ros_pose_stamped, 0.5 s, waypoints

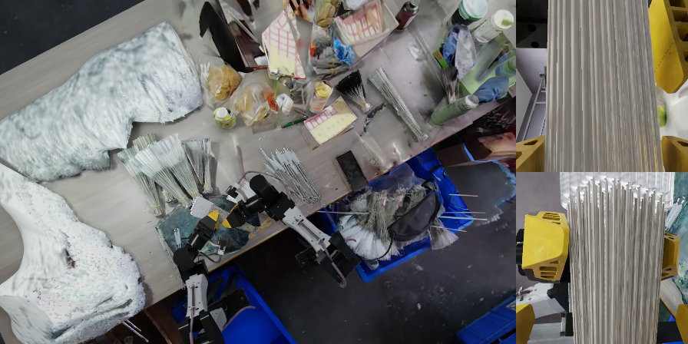R 301 19 202, 1 98 -20, 17 -20 -96, 90. L 336 49 192, 43 -90 -3, -2 2 -100, 65. Camera 286 -95 1341, 10 -5 -99, -49 -87 0
right_pose: {position: {x: 0.3015, y: 0.0186, z: 0.2020}, orientation: {x: -0.773, y: -0.063, z: -0.058, w: 0.629}}
right_gripper: {position: 0.0896}
left_pose: {position: {x: 0.3355, y: 0.0488, z: 0.1916}, orientation: {x: -0.161, y: 0.698, z: -0.682, w: 0.148}}
left_gripper: {position: 0.0645}

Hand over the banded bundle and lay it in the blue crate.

right_pose: {position: {x: 0.3050, y: 0.0170, z: 0.1909}, orientation: {x: -0.782, y: -0.046, z: -0.057, w: 0.619}}
right_gripper: {position: 0.0136}
left_pose: {position: {x: 0.3358, y: 0.0489, z: 0.1935}, orientation: {x: -0.157, y: 0.697, z: -0.683, w: 0.151}}
left_gripper: {position: 0.0234}
